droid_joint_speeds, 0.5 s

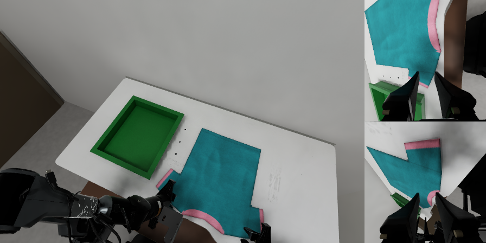R joints 9 60 -5 64 21 29, 159 -202 84, 42 41 -81, -86 -9 -49, 35. L joints -66 85 -30 44 24 -7, 163 77 84, 38 -21 -90, -91 8 -41, 34. Camera 84 0 788, 49 21 -84, 38 -92 0

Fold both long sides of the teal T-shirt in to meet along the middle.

[0.02, 0.44, -0.79, -0.77, 0.58, -0.12, 0.65, 0.35, 0.10, -0.59, -0.62, 0.60, -0.13, 0.65]
